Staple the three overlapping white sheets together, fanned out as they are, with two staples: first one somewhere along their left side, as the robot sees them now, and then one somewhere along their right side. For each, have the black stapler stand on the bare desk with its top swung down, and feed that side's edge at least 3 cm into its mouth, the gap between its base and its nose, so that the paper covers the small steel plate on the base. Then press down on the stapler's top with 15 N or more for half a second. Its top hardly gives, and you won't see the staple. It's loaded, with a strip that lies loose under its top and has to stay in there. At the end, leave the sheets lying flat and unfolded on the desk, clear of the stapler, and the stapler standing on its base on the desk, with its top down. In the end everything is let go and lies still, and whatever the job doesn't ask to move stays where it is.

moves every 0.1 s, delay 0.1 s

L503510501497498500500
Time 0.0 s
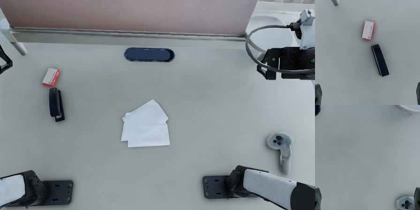C567 R584602322497588547600501504098 L408605319502590544600496504098

L505520502495497500500
L510543504488493499487
L514559506484488499487
L517572506479485499483
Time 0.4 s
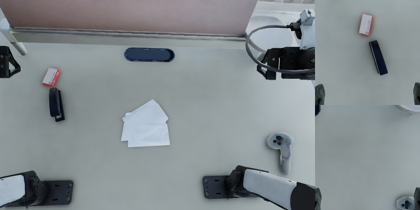C567 R584602322497588547600501504098 L411614320503593536600495505089

L516577506478482500489
L515575505478481500485
L515573505479481500489
L512556504484484501491
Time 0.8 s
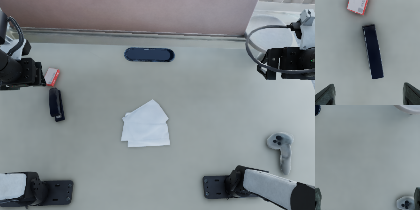C567 R584602322497588547600501504098 L418639322502599511598496518068

L509541502489487501500
L504520501495490501500
L501508501498493501500
L500503501500496501500
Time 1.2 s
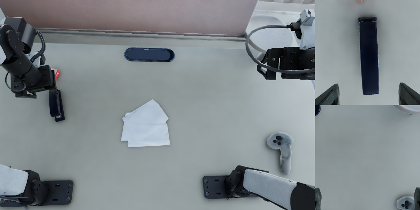C567 R584602322497588547600501504098 L421652323502600499596498529062

L500502501
L500502501
L500502501
L500502500
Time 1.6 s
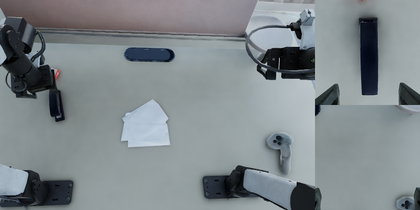C567 R584602322497588547600501504098 L421652323502600499595498531062

L500502500
hold
hold
hold
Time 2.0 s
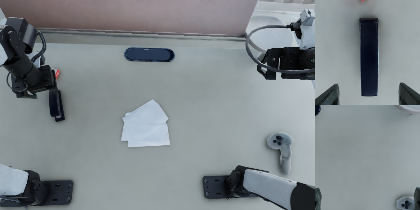C567 R584602322497588547600501504098 L421653323501600499595499532062

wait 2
L500509500
L500518501
L500536499
L501550499
L501550496497501500500
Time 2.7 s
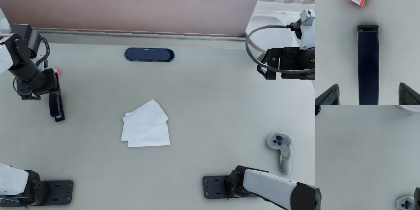C567 R584602322497588547600501504098 L421661325501600501595499532062

L501542494497501500500
L500525496
L500514498
L500506499
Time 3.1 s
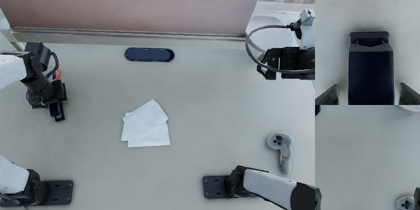C567 R584602322497588547600501504098 L421675323501600499595499532062

L500502500
hold
hold
L500501500499501500460
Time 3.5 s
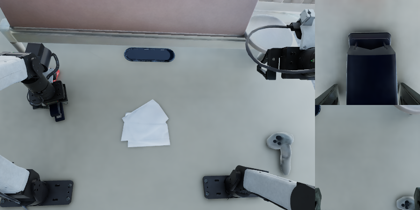C567 R584602322497588547600501504098 L421675323501600499595499532062

L500501500500501500460
L500501499499501500461
L499501499499501501470
L499501499499501500470
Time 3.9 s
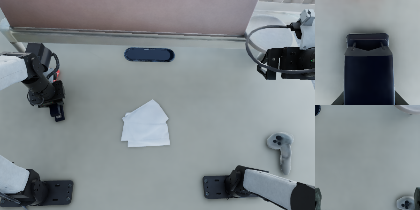C567 R584602322497588547600501504098 L421675324501600499595499532031

L499501499499501500470
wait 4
L499496499
L500490500
L501479500
L502468502
L512466501506516499490
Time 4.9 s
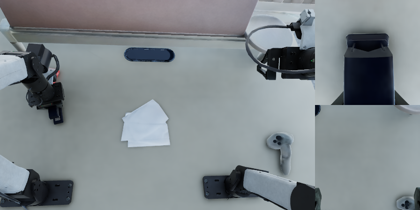C567 R584602322497588547600501504098 L421674320501600492595501531031

L522468499509533498490
L532471489509550497490
L536478478507559497490
L537485470505564497490
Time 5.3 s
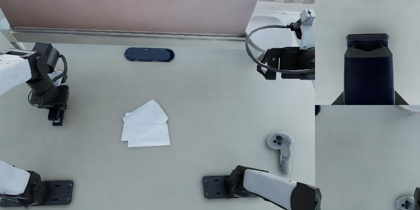C567 R584602322497588547600501504098 L428669317499600494600500497031

L537486469505565496490
L536486470505566496490
L537486470505566495490
L536488469504566496490
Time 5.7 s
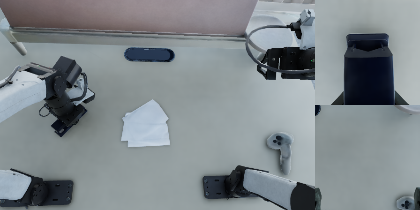C567 R584602322497588547600501504098 L441668306497600494576498435031

L536489468503566495490
R492506497500495500500 L535490467503566495490
R484512493499490499500 L534490466503566495490
R467524485499477498488 L534491465502565495490
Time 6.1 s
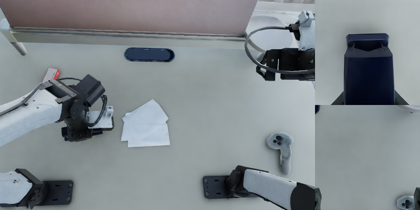C567 R584605322497589545600501506098 L453668295496600495515496401031

R451530479501467497488 L533491465502565494490
R441536474500459498485 L532492464501565494490
R438538473500457498490 L532493463501565494490
R437540474499456498486 L532493463501565494490
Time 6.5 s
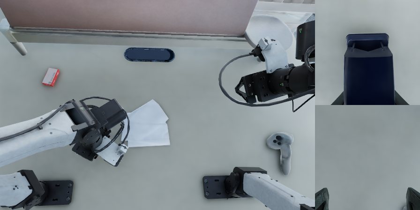C567 R569617314485591539593499538080 L464669282494600497447494415031

R438541473499456498490 L532494462500565494490
R439541472499457498486 L533495463499564494490
R440541471499457499490 L534496463499565495490
R440541471498457499486 L535499466499558494490
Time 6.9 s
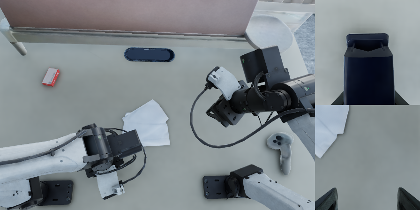C567 R549632305472592526564497577061 L472670269493600500405493469031

R440542471497457499490 L537500470499552493490
R441544471496458498487 L530507480499533493490
R442545469496458497491 L523512488499518494490
R455534474497466498492 L515508495499507494490
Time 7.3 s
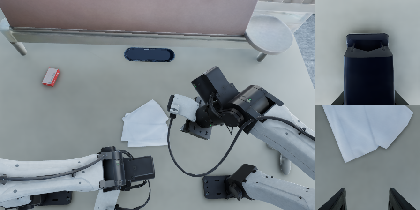C567 R529647296467594509522498597044 L481674260494600502402494517031

R467525480497474499500 L507505496498503496490
R482512489499485501500 L506505495498501497490
R490505493499491502500 L506505495498500497490
R495500495499495502500 L506505495498500497490
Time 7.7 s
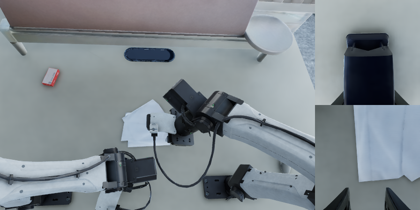C567 R520655291468595499498500600038 L482675260495600503403495522031

R496500496499497502500 L506505495498500497490
R496500497499497502500 L506505495498500497490
R496500497499498502500 L505505495498500497490
R497500497 L505505495498500497490
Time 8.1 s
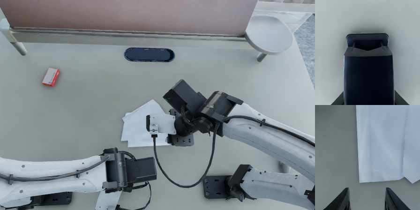C567 R519655291468595498496500600038 L482675260495600503403495522031

R498501497 L505505495498500497490
L505505495498499497490
L505505495498499497490
L505505495498499497490
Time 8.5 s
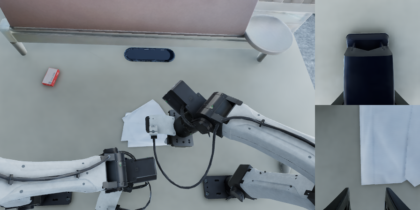C567 R519655290467594497494501600038 L482675260496600503403495522031

L505505495498500497490
L505505495498500497490
L505505495498499497524
L505505495498499497524
L500500500500500500520
L500500500500500500500
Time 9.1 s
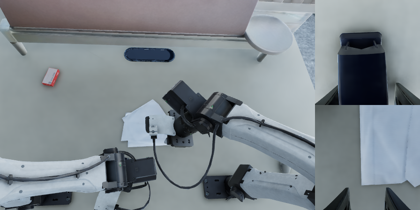C567 R519655290467594497494501600038 L481675261494600504403493522053

L498500499
hold
R495506499500500496500 L501491499499499499500
R491512499500500491500 L502482499
R481527499501500481500 L506462498497499496500
R471534504503502474500 L516443497496498490500
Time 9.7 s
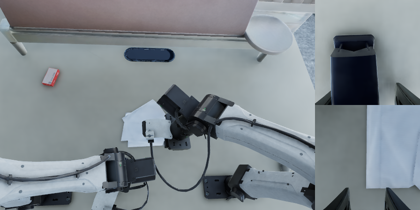C567 R517659287473596494491504600038 L478674260488599503403488523054

R472533507505503475500 L520446494499483484491
R480530510506505479500 L518457490501468481491
R491522512507506488500 L509472486502453483485
R496518512506505494500 L506478484503445485489
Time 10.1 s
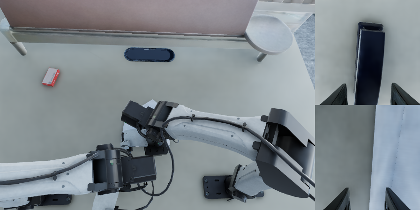C567 R508672285498600494489506599038 L481662260496600504400496509043

R498511511505504498500 L502482485504439485485
R501510507503502498500 L498486487504436486489
R502509505502502497500 L497487488504435486485
R504509504502501497500 L498486489504434485489
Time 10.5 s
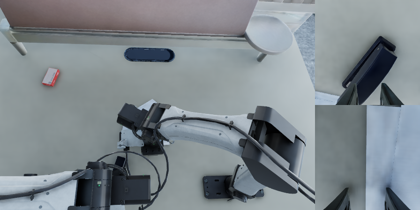C567 R507675287498600497492503600038 L481658255502599511409507459023

R504508504501501497500 L498486490504434485488
R504508503501501497500 L498485490505434484492
R504508503501501497500 L501485493504444484491
R504508504501501497500 L506485494503454485500
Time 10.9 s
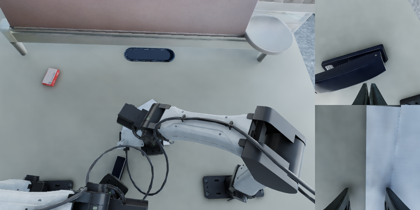C567 R507675287498600497492502600038 L478658251500598521446518417002

R504508503501501497500 L509486497501469487500
R504508503501501497500 L509487497500481490500
R504508503501501497500 L508488498499489492500
R504507503501501497500 L509488497499493493500
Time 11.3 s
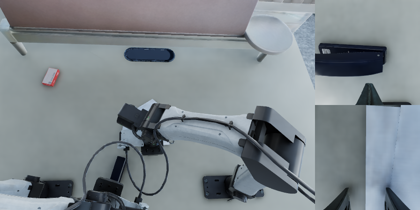C567 R507675287498600497492502600038 L478657251500597525473524407000

R504508503501501497500 L509489497499495493500
R504507503501501497500 L508489497499496493500
R504508503501501497500 L506491498499497495500
R504508503501501497500 L504492498499499496500
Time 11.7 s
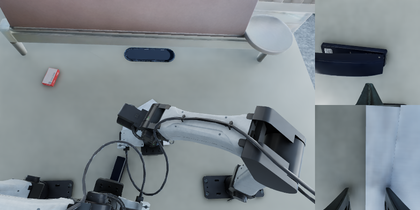C567 R507675287498600498492502600038 L479656250501597525478525406000

R504507503501501497500 L503494499499500497500
R504507503501501497500 L501496499
R504507503501501497500 L500498500
R504508503501501497500
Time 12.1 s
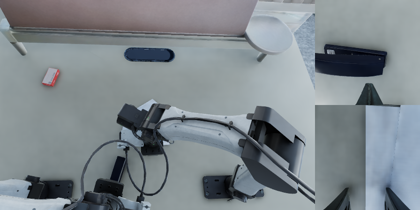C567 R507675287499600498493502600038 L480654250504597525479525405000

R504507503501501497500
R504507503501501497500
R504507503
R502502505
R501496506
R501496506
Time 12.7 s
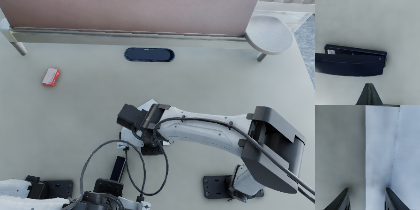C567 R507675287499600498493502600038 L480654250504597525479525405000

R500497506
R500500506
R500504506
R500504505
R500503505
R501503505
R501503505
R501503505
R501503505
R501503505
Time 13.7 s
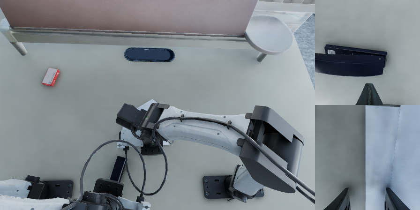C567 R507675287500600497493502600038 L480654250504597525479525405000

R501503505
R501503505
R501503505
R501503505
R501503505
R501503505
R501503505501500498462
R501503505501500498462
R502504500498500498486
R502503500499500499492
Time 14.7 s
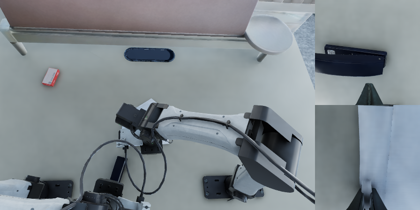C567 R506675289500600500493500600009 L480654250504597524479525405000

R501503500499500499492
R502503500499500498492
R502503500
R501502500
R501502500
R502502500
R502502500
R502503500
R502502500
R502502500
R502503500
R502502500
R502502500
R502502500
R502502500
R501498503
R500493506
R496485516499492499492
R492477526500483500492
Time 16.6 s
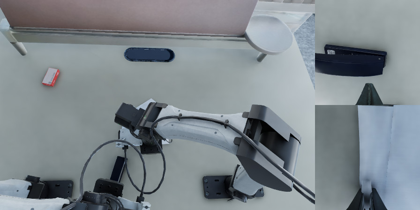C567 R506675289502600499492501600009 L480654250504597524479525405000

R486476532501470502492
R480477531501459504492
R477482524501450503492
R476486519501445503492
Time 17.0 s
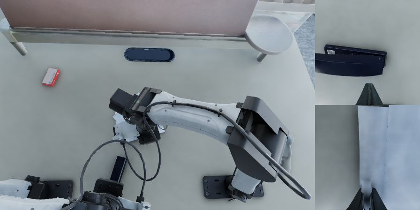C567 R502671296503600498466503594009 L480654250504597524479525405000

R475487515501442503492
R475487513501441502492
R475487507501446502492
R476488501501451502492
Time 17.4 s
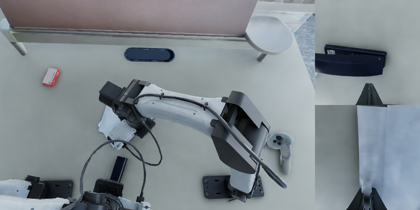C567 R495670301503600499423503564009 L480654250504597524479525405000

R477488490501465502492
R478488482501476502492
R481489477501486502492
R484490475501491502492
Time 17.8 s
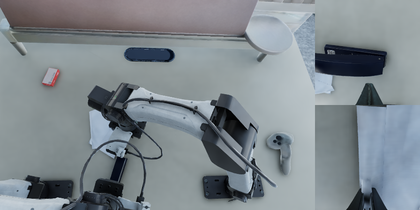C567 R488670297503600499406503534009 L480654250504597524479525405000

R500494478502495504492
R514497482502498506492
R528497485503500510492
R527490487505500517492
